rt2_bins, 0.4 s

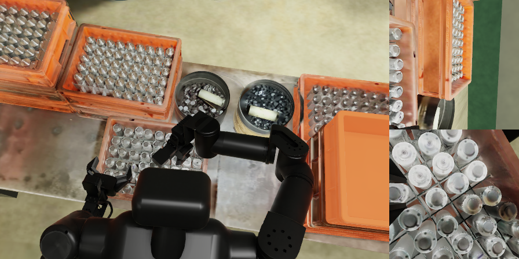R 313 40 110, -22 16 -96, 60 80 0, 26. L 259 233 233, 96 -13 -26, -13 -99 1, 107. Camera 5 -46 1314, 34 2 -94, 10 -100 1

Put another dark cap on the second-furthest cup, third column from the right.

0 171 121 179 131 131 93 190 128 128 128 128 128 128 0
